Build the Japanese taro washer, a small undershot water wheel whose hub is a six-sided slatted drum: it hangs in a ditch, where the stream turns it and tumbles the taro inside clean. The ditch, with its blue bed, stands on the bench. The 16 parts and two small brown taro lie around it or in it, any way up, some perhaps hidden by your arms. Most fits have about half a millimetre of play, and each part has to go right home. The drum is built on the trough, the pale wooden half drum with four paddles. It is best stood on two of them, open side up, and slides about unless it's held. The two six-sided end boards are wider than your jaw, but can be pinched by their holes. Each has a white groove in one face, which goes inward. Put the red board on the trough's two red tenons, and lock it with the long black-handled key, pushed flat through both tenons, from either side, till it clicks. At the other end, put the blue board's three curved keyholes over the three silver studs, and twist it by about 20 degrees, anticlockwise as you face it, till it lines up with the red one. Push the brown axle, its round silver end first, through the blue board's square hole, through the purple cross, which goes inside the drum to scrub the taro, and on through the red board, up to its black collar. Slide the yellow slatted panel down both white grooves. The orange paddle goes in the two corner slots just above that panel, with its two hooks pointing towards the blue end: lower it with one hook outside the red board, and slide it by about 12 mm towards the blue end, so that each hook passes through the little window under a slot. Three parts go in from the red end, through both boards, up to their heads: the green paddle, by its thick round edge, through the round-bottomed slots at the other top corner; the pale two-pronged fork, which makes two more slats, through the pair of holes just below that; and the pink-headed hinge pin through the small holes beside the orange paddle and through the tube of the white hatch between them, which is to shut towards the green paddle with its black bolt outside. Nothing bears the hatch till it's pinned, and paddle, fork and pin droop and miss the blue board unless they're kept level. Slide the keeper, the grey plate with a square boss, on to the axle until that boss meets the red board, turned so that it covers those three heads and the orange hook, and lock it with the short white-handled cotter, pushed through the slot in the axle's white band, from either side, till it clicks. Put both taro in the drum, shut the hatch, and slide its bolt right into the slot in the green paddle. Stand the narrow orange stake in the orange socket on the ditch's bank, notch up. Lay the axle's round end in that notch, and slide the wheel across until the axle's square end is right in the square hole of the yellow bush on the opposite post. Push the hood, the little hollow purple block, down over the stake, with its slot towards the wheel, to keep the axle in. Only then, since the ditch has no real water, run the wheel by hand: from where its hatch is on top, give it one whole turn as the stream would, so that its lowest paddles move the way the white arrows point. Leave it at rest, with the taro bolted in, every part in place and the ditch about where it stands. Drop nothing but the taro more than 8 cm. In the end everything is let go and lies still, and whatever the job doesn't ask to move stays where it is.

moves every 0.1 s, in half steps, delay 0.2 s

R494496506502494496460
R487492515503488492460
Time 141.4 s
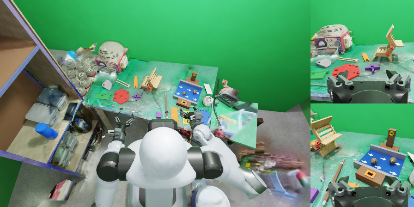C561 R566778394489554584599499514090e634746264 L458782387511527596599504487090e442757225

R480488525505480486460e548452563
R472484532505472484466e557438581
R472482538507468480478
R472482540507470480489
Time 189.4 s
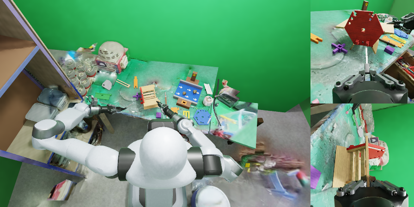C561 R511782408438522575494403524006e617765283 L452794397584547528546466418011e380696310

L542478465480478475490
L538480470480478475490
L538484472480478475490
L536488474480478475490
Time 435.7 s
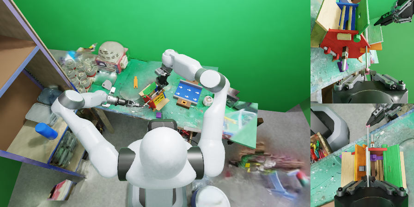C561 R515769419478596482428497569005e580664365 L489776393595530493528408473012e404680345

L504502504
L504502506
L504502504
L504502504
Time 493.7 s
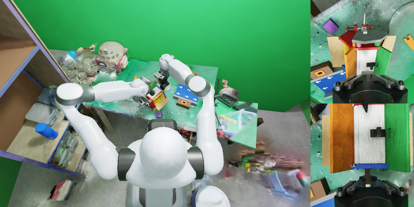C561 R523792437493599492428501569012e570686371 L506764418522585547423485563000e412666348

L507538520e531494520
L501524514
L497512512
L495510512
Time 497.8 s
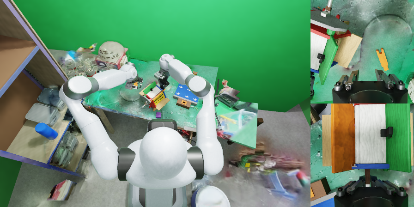C561 R523792437493599492428501569012e570686371 L479773444510590542404499527040e422659351

L482568529494482498500
L491544517496488498500
L493544518496490500500
L490554527496486498500
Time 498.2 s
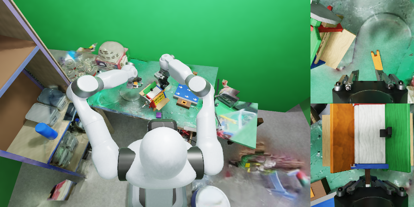C561 R523792437493599492428501570012e570686371 L475781450506591542401499517040e426665356

L484566531494482498500
L491542517496488498500
L497538516496492498500
L497540520496490498500
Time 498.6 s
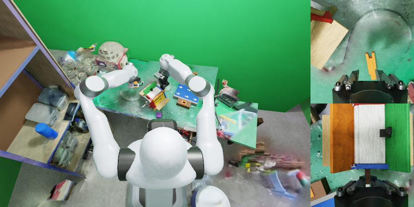C561 R523792437493599492428501570012e570686371 L471791456501592540400499507040e431672360

L495544518496488498500
L497536512498490498500
L501530510498494498500
L506522502
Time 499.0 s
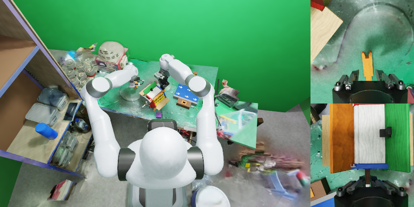C561 R523792437493599492428501570012e570686371 L468797461498592539400499499040e434678363

L508518501498498498500
L508518501498496498500
L508520499
L508520499496496496500
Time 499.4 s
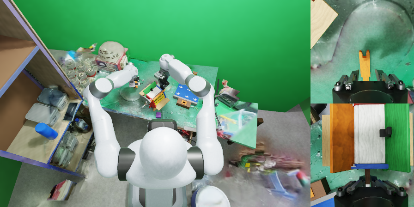C561 R523792437493599492428501570012e570686371 L467800463496592539400498496040e436682364

L508520499496496496500
L508518501
L508516497
L510512495
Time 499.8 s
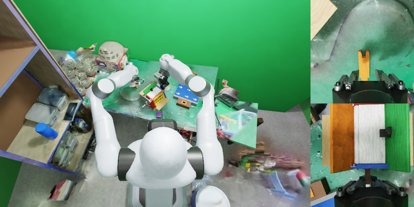C561 R523792437493599492428501570012e570686371 L466802465496592538400498493040e438684365

L514508493
L513508491
L513508491
L511508491
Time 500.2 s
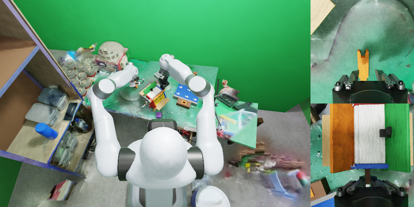C561 R523792437493599492428501570012e570686371 L465802465496592538400498493040e438685365

L512506493
L508504496
L506502496
L502502498
hold
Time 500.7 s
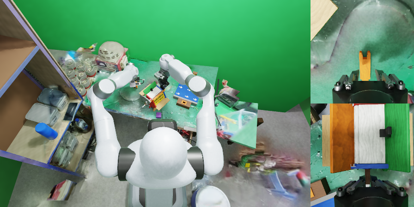C561 R523792437493599492428501570012e570686371 L467803464497593537400499494040e438685365

hold
hold
L501512508
L503524514
L503522510
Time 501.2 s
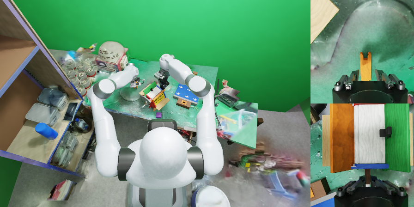C561 R523792437493599492428501570012e570686371 L467804464497593537400499494040e439686365

L499518508
L497516510
L499518508
L496514506
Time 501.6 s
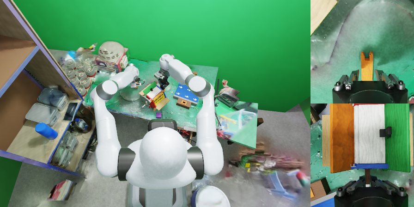C561 R523792437493599492428501570012e570686371 L468808466497593537400500493040e441690366

L496512506
L496512506
L498514506e500522500
L496510504e496518498
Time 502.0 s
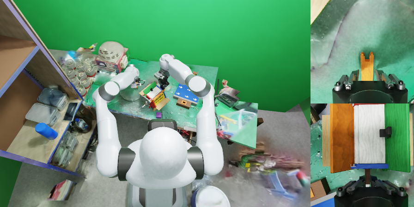C561 R523792437493599492428501570012e570686371 L468811468497593537400500493040e443693367

L496506500500498500476
L492500503502498502475
L494498502502498502483
L496500498500500500487
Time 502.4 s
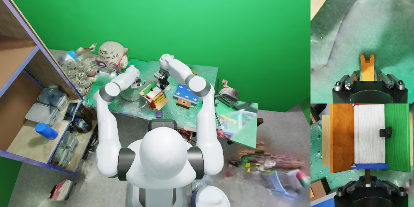C561 R523792437493599492428501570012e570686371 L468812469497593538400500493030e443696367

L498500498498500500487
L498500498500500500487
hold
hold
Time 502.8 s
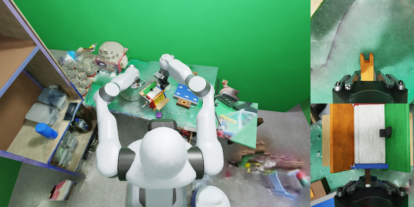C561 R523792437493599492428501570012e570686371 L467812468497593538400500493030e443696366

hold
hold
L498482500
L498464500
L500452504
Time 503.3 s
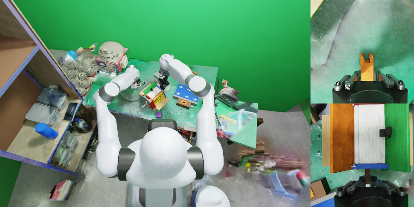C561 R523792437493599492428501570012e570686371 L467812468497593537400499493030e442694366

L504454502
L504474500
L502490502
hold
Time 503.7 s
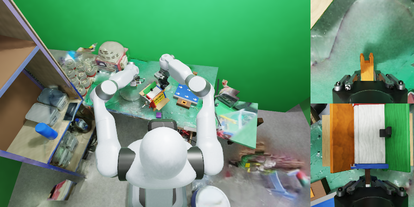C561 R523792437493599492428501570012e570686371 L467804468497593538400499493030e440690366

hold
hold
L505486486500496496490
L510470473497492492490
L519442453497486486490
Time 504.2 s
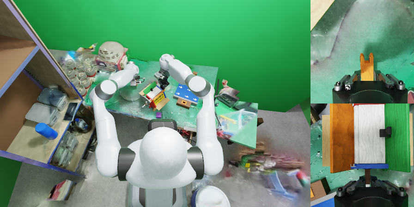C561 R523792437493599492428501570012e570686371 L467803467497593537400500492030e438687365

L528426438499482480490
L534418428497482478490
L535418424497484478490
L535416426497484478490
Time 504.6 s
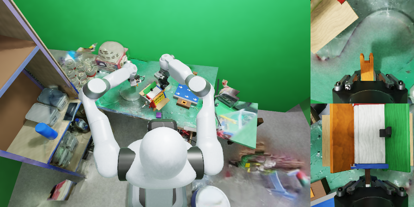C561 R523792437493599492428501570012e570686371 L471790456504593535403512478030e427678359

L531416424497482478490e426470447
L533416426499482478490e428478444
L539416423496482476490
L543418423496480476490
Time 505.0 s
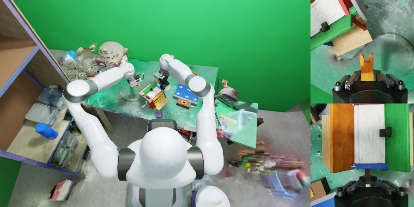C561 R523792437493599492428501570012e570686371 L476773441513593535410526464030e413669349

L543420427498478474490
L549430427496478474490
L554436430496478474490
L556448442498480476490e468514472
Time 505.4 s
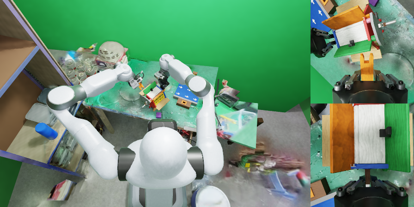C561 R523792437493599492428501570012e570686371 L484758427524590535425540448030e403667339

L553458451498480476490e475520480
L542474461497486482490
L544478465497486482490
L554476465497480478490
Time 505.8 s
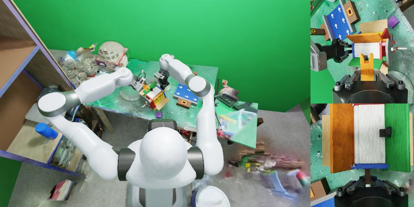C561 R523792437493599492428501570012e570686371 L494749417533587538440550437030e397668334

L542484471497486484490
L546488473497486482490
L556486472496480476490
L544492473499488484490
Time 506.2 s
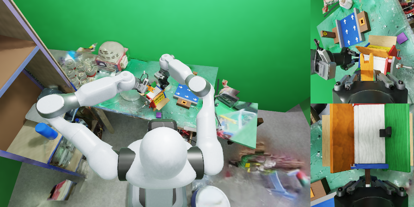C561 R523792437493599492428501570012e570686371 L503745412539582541457556429030e396670334

L544492473499486484490
L556488470497478478490
L544492473497488486490
L548492471497490484490
